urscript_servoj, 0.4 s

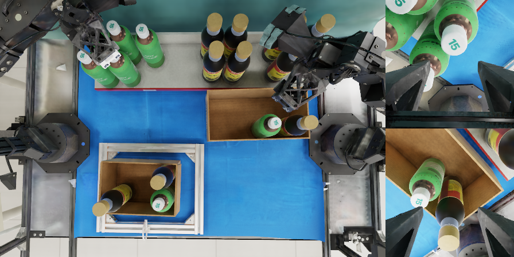R joints -27 -14 2 0 96 15, 136 -205 325, 4 8 -100, 74 -67 -2, 53. L joints 43 -5 -2 0 97 3, 227 229 302, 1 0 -100, -76 -65 0, 46. Camera 3 2 870, 6 2 -100, 0 -100 -2
servoj([-0.4745, -0.2362, 0.0365, 0.0077, 1.6807, 0.2572]) # right
rq_move(30) # right
servoj([0.7583, -0.0957, -0.0422, -0.0021, 1.6979, 0.0576]) # left
rq_move(61) # left

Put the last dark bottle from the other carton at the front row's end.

servoj([-0.4025, -0.3927, 0.2265, 0.0079, 1.6934, 0.5026]) # right
rq_move(29) # right
rq_move(59) # left
